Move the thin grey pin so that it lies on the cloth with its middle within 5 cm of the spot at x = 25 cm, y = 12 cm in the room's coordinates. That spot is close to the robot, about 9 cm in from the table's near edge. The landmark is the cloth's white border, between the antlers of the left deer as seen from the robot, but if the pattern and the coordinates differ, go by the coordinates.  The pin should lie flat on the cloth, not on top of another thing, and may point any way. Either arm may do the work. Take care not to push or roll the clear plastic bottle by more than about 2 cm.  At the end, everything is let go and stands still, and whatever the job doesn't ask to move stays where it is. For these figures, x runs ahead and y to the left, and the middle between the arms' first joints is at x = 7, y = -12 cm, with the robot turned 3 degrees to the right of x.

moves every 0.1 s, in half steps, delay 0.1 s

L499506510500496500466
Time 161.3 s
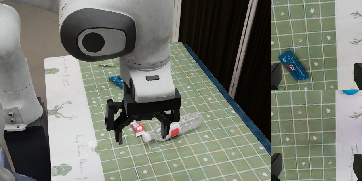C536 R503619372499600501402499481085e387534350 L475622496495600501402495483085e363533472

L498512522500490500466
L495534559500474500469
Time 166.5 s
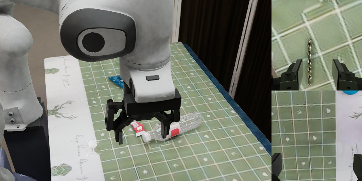C536 R503619372499600501402499481085e387534350 L458681583501600501485501401036e421536510

L493548519498506501500
L498544516498506499500
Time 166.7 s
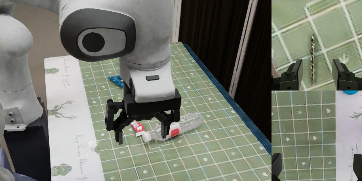C536 R503619372499600501402499481085e387534350 L456685584500600500485500401036e423538513

L500536515500506500490
L500530515500506500490
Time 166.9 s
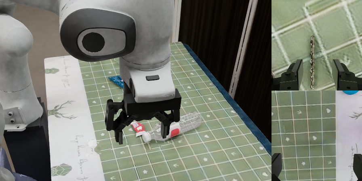C536 R503619372499600501402499481085e387534350 L456687584500600499485499401035e425539515

L498526514502506499484
L498522514502506499491
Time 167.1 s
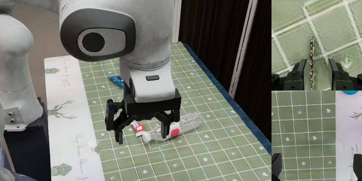C536 R503619372499600501402499481085e387534350 L456688584499600499484499401026e425540515

L496518514501504498494
L496516514
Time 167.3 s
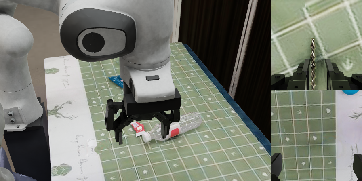C536 R503619372499600501402499481085e387534350 L456689584500600499484499401017e426540516

L496512514
L496512514
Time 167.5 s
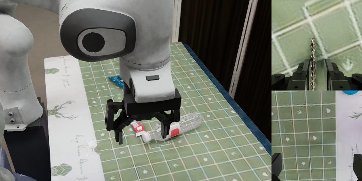C536 R503619372499600501402499481085e387534350 L456689584500600499484499401017e426540516

L497512512
L497512512
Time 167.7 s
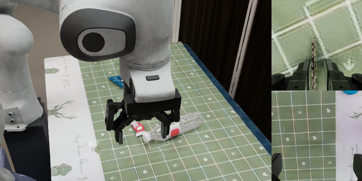C536 R503619372499600501402499481085e387534350 L456690585500600499484499401017e426541517

L500510508
L501506504
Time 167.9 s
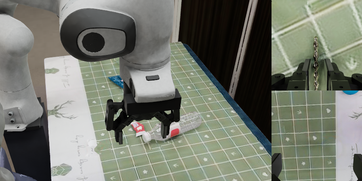C536 R503619372499600501402499481085e387534350 L455691586500600499483499401017e426541518

hold
hold
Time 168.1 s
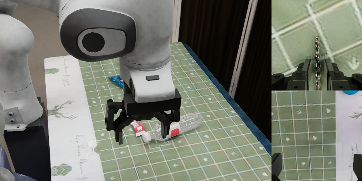C536 R503619372499600501402499481085e387534350 L455691586500600499483499402017e426541518

hold
L502500501502502501483
L502500501502502501483
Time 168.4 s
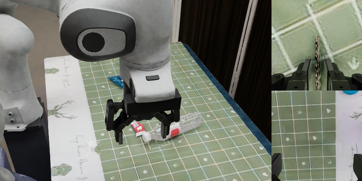C536 R503619372499600501402499481085e387534350 L455691586500600499482499402016e426541518

L502502501502500501486
L501502498500500500493
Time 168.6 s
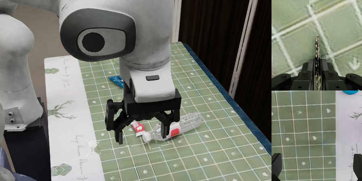C536 R503619372499600501402499481085e387534350 L456691586500600499482500402007e426541518

L501494498500500500493
L501486498500500500493
L500450494
L499416487
L497418487
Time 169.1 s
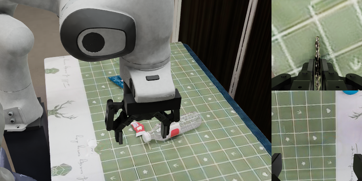C536 R503619372499600501402499481085e387534350 L456690587501600500482500402007e426541517

L492430481
L487452478
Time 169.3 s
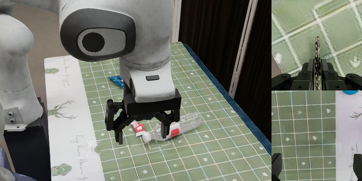C536 R503619372499600501402499481085e387534350 L457685588502600501481501402007e424539515

L484472475497498505493
L482482475497498505493
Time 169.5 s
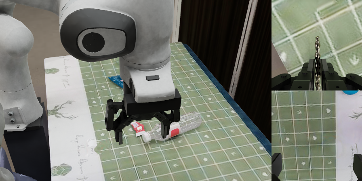C536 R503619372499600501402499481085e387534350 L458682588503600501481501402007e423538514

L484482475497496505493
L487482480
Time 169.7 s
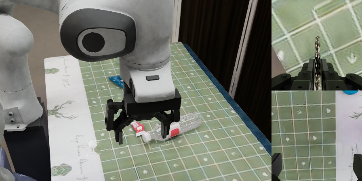C536 R503619372499600501402499481085e387534350 L457682587501600500481500402007e422537513

L493482486
L496488493
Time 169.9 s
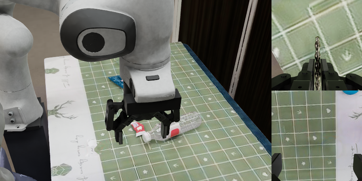C536 R503619372499600501402499481085e387534350 L456681586500600499482500402007e422537512

L499494498
hold
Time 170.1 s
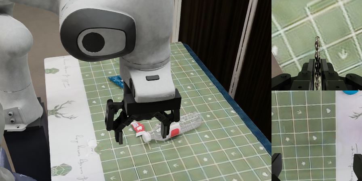C536 R503619372499600501402499481085e387534350 L455680585500600499482499402007e421536511

L501504502
L501506502
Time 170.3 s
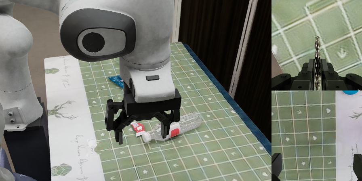C536 R503619372499600501402499481085e387534350 L455680585501600499483499402007e420535511

L501504504
L501504504
L501504504
L501504504
L501504504
L501504504
L500504492500504500493
L497504479500506500493
L491502431498514501493
L483500390493520502493
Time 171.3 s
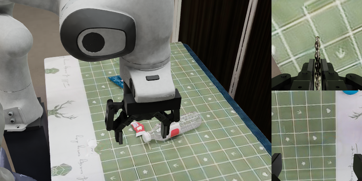C536 R503619372499600501402499481085e387534350 L455680583500600499481499402007e420535510

L475494343485528502493
L470486314479532503493
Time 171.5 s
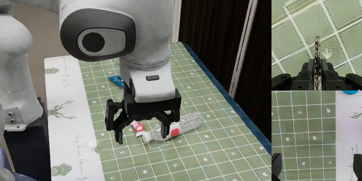C536 R503619372499600501402499481085e387534350 L454682576497600496477495403007e420534509

L467478297472536505493
L463474294467538506493
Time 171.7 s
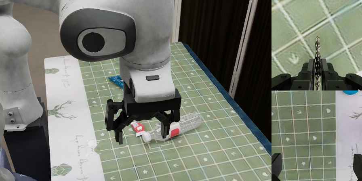C536 R503619372499600501402499481085e387534350 L452683563494599490471489405007e417532505

L463474294464538509493
L462476298464540509493
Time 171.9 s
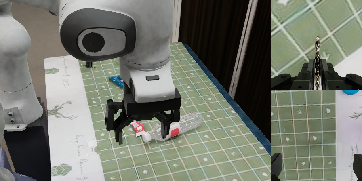C536 R503619372499600501402499481085e387534350 L450683551491598484465481408007e415530501

L462482300466540510493
L464488300470540511493
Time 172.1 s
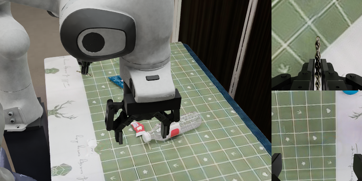C536 R503619372499600501402499481085e387534350 L446682533483595473457468416007e411528495

L465498303475538508493
L469506304480536505493
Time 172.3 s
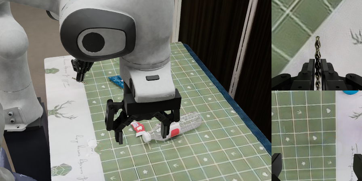C536 R503619372499600501402499481085e387534350 L443682519475592468450460423007e409527492

L474514326488530499493
L476518349493526496493
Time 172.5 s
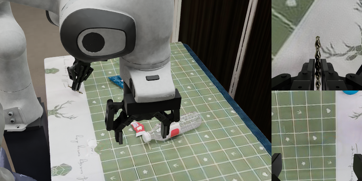C536 R503619372499600501402499481085e387534350 L442682508470590467446456428007e409527489

L485518399498518493493
L492518436498512491493
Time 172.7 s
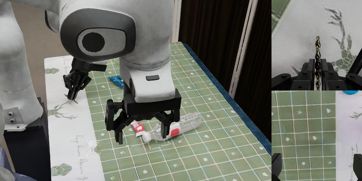C536 R503619372499600501402499481085e387534350 L439684495466588466442452434007e409527486

L500518469501504490493
L504522486499500489493
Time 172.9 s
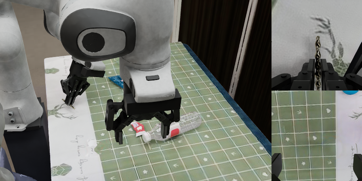C536 R503619372499600501402499481085e387534350 L438685489464588468439452437007e409527485

L504524493498500491493
L503526495498500493493
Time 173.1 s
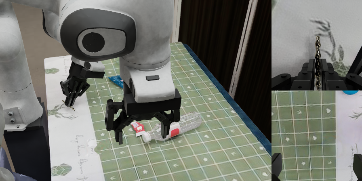C536 R503619372499600501402499481085e387534350 L438686488465588469438453437007e409527484

L503524495498502493493
L503522495497502495493
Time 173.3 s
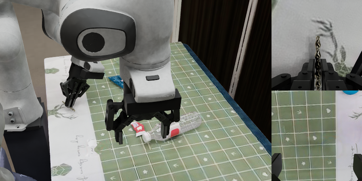C536 R503619372499600501402499481085e387534350 L438687488466589468438454436007e411527485

L506518493497502495493
L508512494497502495493
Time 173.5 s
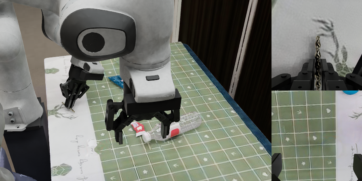C536 R503619372499600501402499481085e387534350 L437689488466588468438453437007e413527486

L510510494498502493493
L512508495498502493493
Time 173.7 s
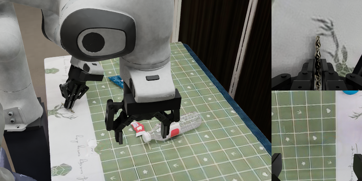C536 R503619372499600501402499481085e387534350 L437689488465588468438453437007e414528486

L512506495498500493493
L509506496
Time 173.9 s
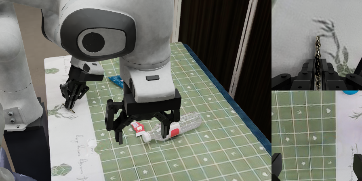C536 R503619372499600501402499481085e387534350 L437689488466589468438454437007e414528486

L505504497
L503504497
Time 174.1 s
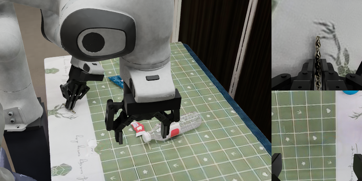C536 R503619372499600501402499481085e387534350 L438689488467589468437454437007e414528486

L502504499
L502504499
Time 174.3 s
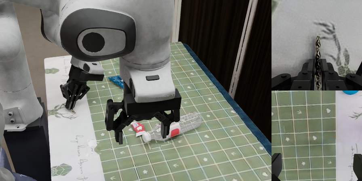C536 R503619372499600501402499481085e387534350 L438689488467589468437454437007e414528486

L502504499
L502504499
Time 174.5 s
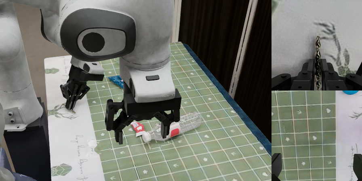C536 R503619372499600501402499481085e387534350 L438689488468589467437454437007e414528486

L502504499
L502504499
L502504499
L502504499
L502504499
L502504499500500500514
L502504499500500500514
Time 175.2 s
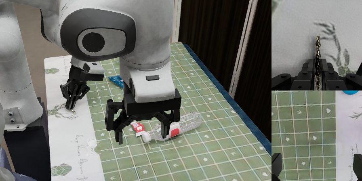C536 R503619372499600501402499481085e387534350 L438689488468589467437454437007e414528486

L502500501500500500518
L505496503500500500509
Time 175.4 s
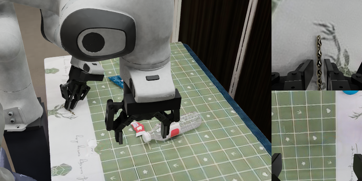C536 R503619372499600501402499481085e387534350 L438690487468589467437454437019e414528486

L513472512500500500520
L524450521501500498517
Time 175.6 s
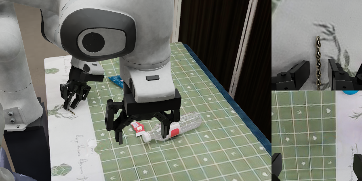C536 R503619372499600501402499481085e387534350 L438690487467589467437454438027e415528486

L547418535502500499540
L566390548502500501540
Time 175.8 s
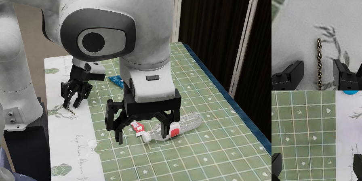C536 R503619372499600501402499481085e387534350 L440688488468589467436454438042e413527485

L569386553504498501539
L564392554504496501530
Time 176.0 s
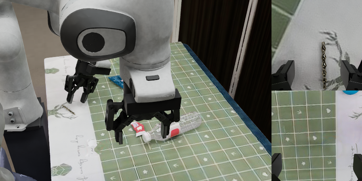C536 R503619372499600501402499481085e387534350 L446682490468589466435454440059e409526484

L532424542505496503521
L504452532505496505512
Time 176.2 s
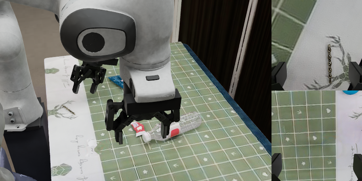C536 R503619372499600501402499481085e387534350 L453675492470589466434455440078e405526482

L484474523506496508500
L476482521506496510500
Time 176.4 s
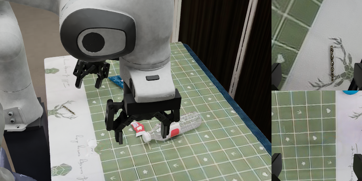C536 R503619372499600501402499481085e387534350 L456673493471589466434456440085e403526482

L476484521506496510500
L476484521506496508500
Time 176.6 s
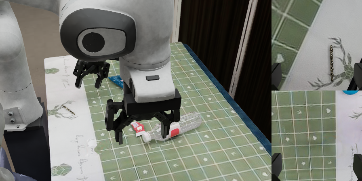C536 R503619372499600501402499481085e387534350 L455672493470589466435455439085e403526482

L483484518505498505500
L490486514
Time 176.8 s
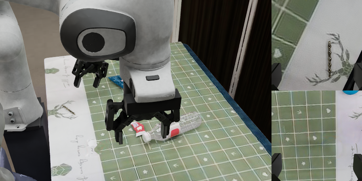C536 R503619372499600501402499481085e387534350 L453672494468589467436454438085e403526482

L494490507
L498496501
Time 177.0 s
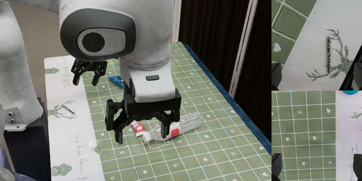C536 R503619372499600501402499481085e387534350 L453671496468589468437454438085e401526481

hold
L499504498
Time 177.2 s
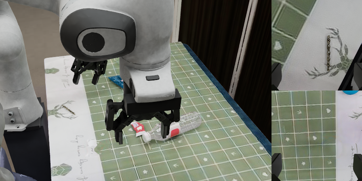C536 R503619372499600501402499481085e387534350 L453670496468589468437455437085e400526481

L499504498
L499504498
L497504497
L499504498
L499504498
